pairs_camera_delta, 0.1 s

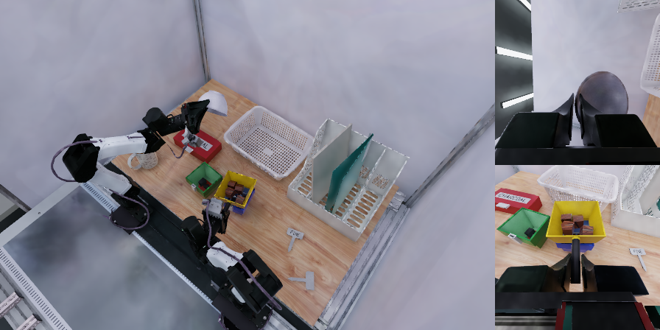R -87 177 1212, 40 -61 68, 92 28 -28, 17. L -147 -219 1178, 95 -30 -11, 23 40 89, 6. Camera 1235, 0 -55 -84

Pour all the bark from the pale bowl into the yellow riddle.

R: position x=+2 y=-8 z=-6 rotation rx=+2.7 ry=-0.8 rz=+2.3 grip=-17 | L: rotation rx=+0.0 ry=+0.0 rz=+0.1 grip=-6
